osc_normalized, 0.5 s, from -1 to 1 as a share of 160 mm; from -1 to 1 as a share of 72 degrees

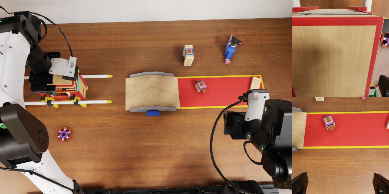R 233 -249 205, 64 -1 -76, -1 -100 0, 73. L 377 324 168, -4 2 -100, -100 0 4, 89. Camera 66 30 793, 36 -1 -93, -3 -100 0

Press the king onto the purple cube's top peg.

[0.186, -0.618, -0.163, 0.065, 0.363, -0.255, -0.74, -0.289, -0.155, 0.318, -0.040, -0.216, 0.392, -0.94]
